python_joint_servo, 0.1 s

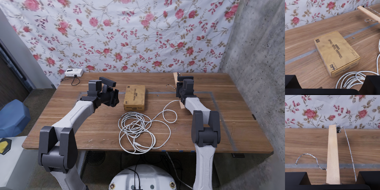R joints -1 133 104 5 -2 -2, 647 -251 101, 91 3 -42, 4 -100 1, 26. L joints -4 103 82 -14 21 14, 496 166 174, 74 -41 -53, -48 -88 0, 39. Camera -100 -29 837, 70 3 -71, 3 -100 -2
right.servo_j([-0.013, 2.328, 1.812, 0.082, -0.043, -0.031])
right.gripper.move(0.026)
left.servo_j([-0.069, 1.801, 1.434, -0.240, 0.370, 0.243])
left.gripper.move(0.039)

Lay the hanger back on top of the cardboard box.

right.servo_j([0.048, 2.283, 1.798, 0.130, -0.014, -0.019])
right.gripper.move(0.000)
